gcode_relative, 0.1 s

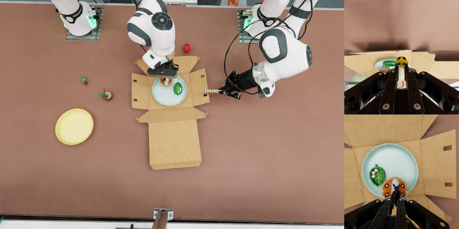R 351 -16 84, -1 -1 -100, -6 -100 1, 9. L 449 251 123, -1 -60 -80, 100 -1 -1, 13. Camera 838 29 927, -32 -1 -95, -2 100 0

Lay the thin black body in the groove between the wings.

T1 G91 G1 X0.0 Y-0.1 Z-1.1 A0.0 B0.0 C0.0 S0.0
T2 G91 G1 X0.0 Y0.0 Z0.0 A0.0 B0.0 C0.0 S0.0
